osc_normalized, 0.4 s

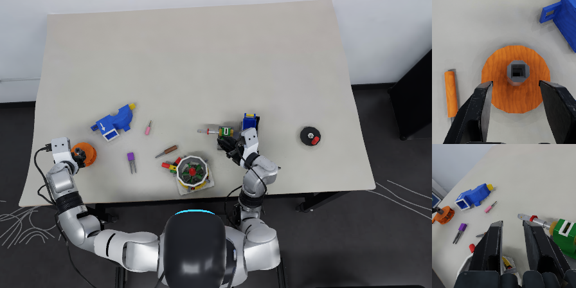R 320 -56 166, 67 68 -30, 54 -72 -44, 18. L 312 422 69, 63 12 -77, 18 -98 -1, 41. Camera -10 -36 1051, 34 0 -94, -1 -100 -1

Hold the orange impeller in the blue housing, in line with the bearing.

[0.000, 0.000, 0.000, 0.000, 0.000, 0.000, 0.56, 0.038, 0.005, -0.047, -0.001, -0.004, -0.001, -0.01]
